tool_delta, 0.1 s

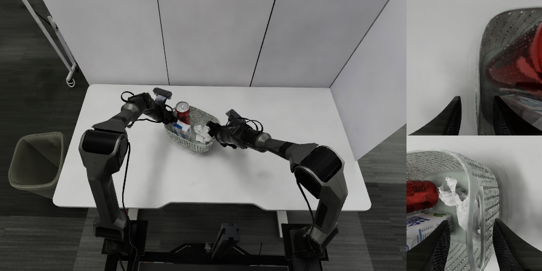R 55 839 488, -35 80 49, 74 55 -38, 38. L -136 848 568, 28 91 30, 88 -12 -46, 28. Camera 931, 1 87 50, 100 -1 0

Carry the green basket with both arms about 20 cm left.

R503495499502501501499 L505501501501502501499
